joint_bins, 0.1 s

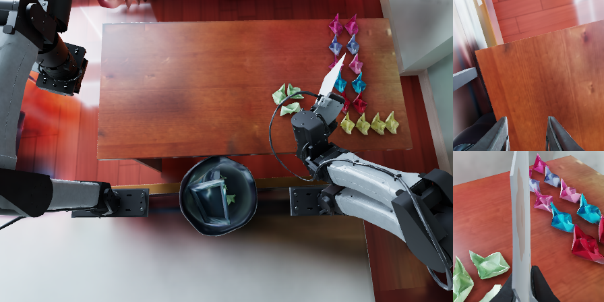R joints 33 71 9 23 49 33, 272 -284 136, 83 -35 -42, -40 -92 -1, 8. L joints -4 89 89 -89 -12 -83, 266 329 284, 3 21 -98, 98 -18 0, 29. Camera 2 3 867, 18 -3 -98, -1 -100 3

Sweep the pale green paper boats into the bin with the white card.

128 129 128 128 128 128 0 128 128 128 128 128 128 77
